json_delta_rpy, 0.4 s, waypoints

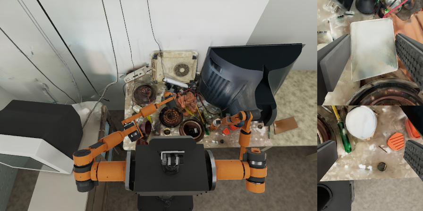R 375 -407 192, 26 -1 -97, -3 -100 0, 73. L 653 -64 120, 49 -16 -86, -30 -95 1, 50. Camera -143 45 1460, 47 0 -88, -1 -100 -1

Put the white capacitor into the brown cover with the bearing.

{"right": {"position": {"x": -0.1, "y": 0.0, "z": 0.0}, "rotation": {"roll": -0.1, "pitch": 0.0, "yaw": 0.0}}, "left": {"position": {"x": -85.6, "y": -80.3, "z": 39.6}, "rotation": {"roll": -0.9, "pitch": 2.5, "yaw": -26.5}, "grip": 0.61}}
